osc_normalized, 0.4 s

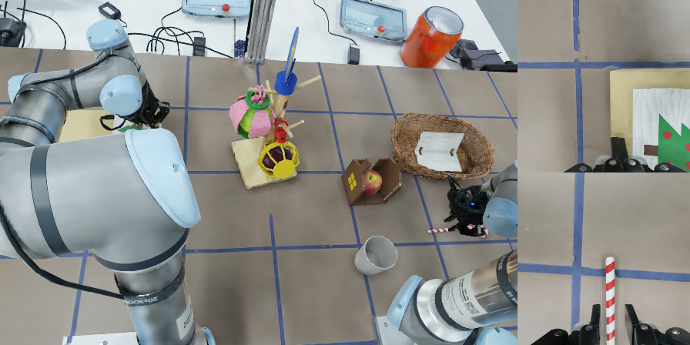R 353 -516 51, 0 0 -100, 100 7 0, 25. L 625 321 116, 0 -21 -98, -3 98 -21, 0. Camera 1 199 954, 49 -16 -86, -8 -99 14

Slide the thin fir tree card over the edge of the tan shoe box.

[0.000, 0.000, 0.000, 0.000, 0.000, 0.000, 0.41, -0.003, 0.049, 0.001, 0.000, 0.000, 0.000, 1.00]
